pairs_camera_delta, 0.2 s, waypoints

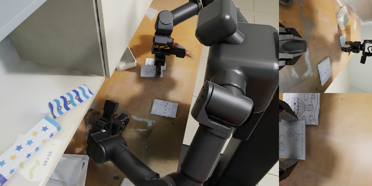R 95 -117 1370, -11 68 73, -2 73 -68, 92. L -81 120 1122, 39 -18 90, 88 35 -31, 33. Camera 962, 0 -67 -74

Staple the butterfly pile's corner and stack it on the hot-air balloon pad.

R: position x=+9 y=-27 z=+26 rotation rx=+0.5 ry=+2.0 rz=+2.2 grip=-11 | L: position x=+0 y=+0 z=+0 grip=-23
